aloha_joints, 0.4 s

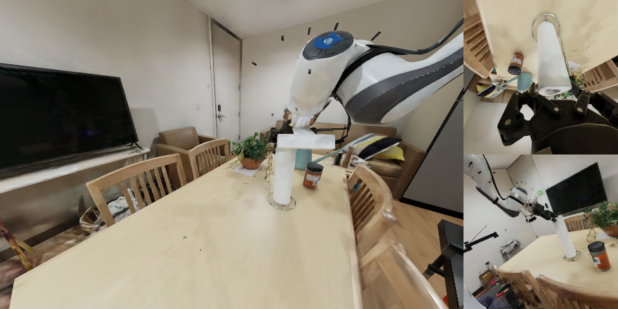R joints -14 15 30 -121 -68 131 110, 631 41 273, 40 -52 -76, 77 64 -3, 88. Camera 370 512 438, 74 -56 -37, -60 -80 -1
[-0.253, 0.263, 0.516, -2.111, -1.181, 2.289, 1.918, 1.00]

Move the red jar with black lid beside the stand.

[-0.355, 0.203, 0.492, -2.096, -0.974, 2.419, 1.595, 1.00]
